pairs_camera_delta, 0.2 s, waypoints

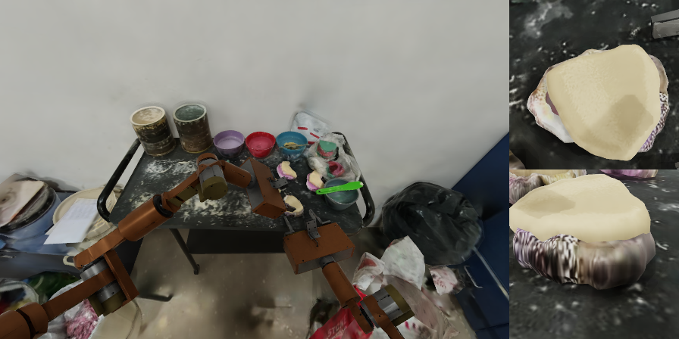R 133 143 656, -27 -52 81, 96 -21 18, 75. L 94 85 654, 69 35 63, 25 71 -66, 71. Base. Camera 593, -2 -69 -73

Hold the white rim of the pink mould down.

R: position x=-1 y=-1 z=+2 grip=-1 | L: position x=+1 y=+1 z=+2 rotation rx=-0.1 ry=+0.0 rz=+0.0 grip=-1 | base forward=+0 left=+0 turn_left=+0.0
